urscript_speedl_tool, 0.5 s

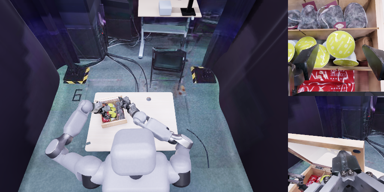R -200 1152 744, -60 24 76, 78 0 62, 2. L -275 1317 673, 52 83 21, 24 10 -97, 67. Camera 1415, 1 84 55, 100 -1 0

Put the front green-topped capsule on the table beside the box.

speedl(in_tool([-0.001, 0.000, 0.000, 0.01, 0.00, 0.00]), a=5) # right
rq_move(250) # right
speedl(in_tool([-0.010, -0.001, 0.062, 0.00, 0.00, 0.00]), a=5) # left
rq_move(57) # left
